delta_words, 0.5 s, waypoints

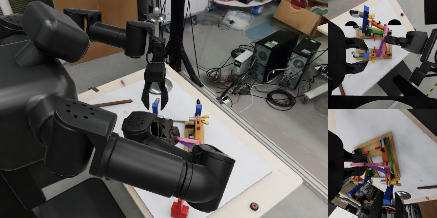R 45 855 722, 35 82 45, 20 -53 82, 14. L -36 800 838, -2 96 -26, -100 0 6, 47. Camera 977, 0 70 72, 100 0 0

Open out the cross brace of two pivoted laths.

R right 0 tipaway 0 close 14 L down 12 near 3 tipaway 0 close 5
